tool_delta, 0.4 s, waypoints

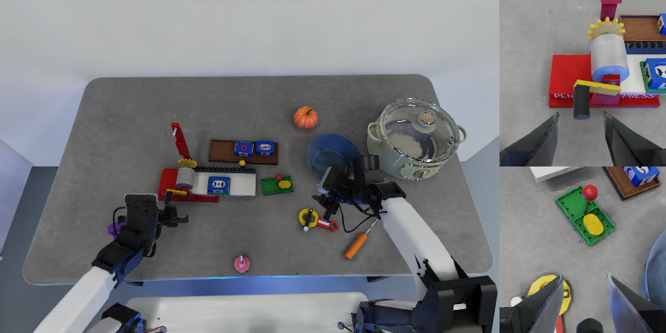R 195 793 340, -48 80 35, 50 -8 86, 34. L -234 774 294, 1 66 75, 100 0 -2, 36. Camera 914, 0 88 47, 100 0 0

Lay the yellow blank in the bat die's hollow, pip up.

R520515547522491470499 L504503499498502501499
